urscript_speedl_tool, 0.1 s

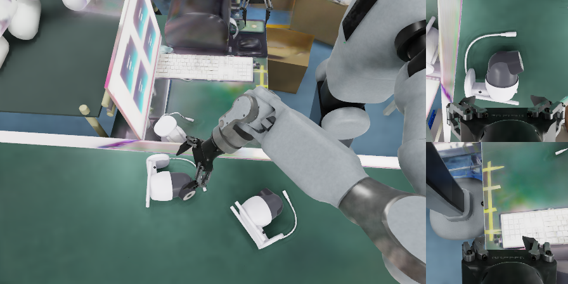R 160 720 867, 6 95 -30, -99 10 13, 71. L -91 712 273, -64 75 -16, 24 -1 -97, 102. Camera 947, 0 89 46, 100 0 0

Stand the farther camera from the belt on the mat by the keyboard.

speedl(in_tool([0.000, 0.000, 0.000, 0.00, 0.00, 0.00]), a=5) # right
rq_move(80) # right
speedl(in_tool([0.006, 0.000, 0.063, 0.00, 0.00, 0.00]), a=5) # left
rq_move(0) # left
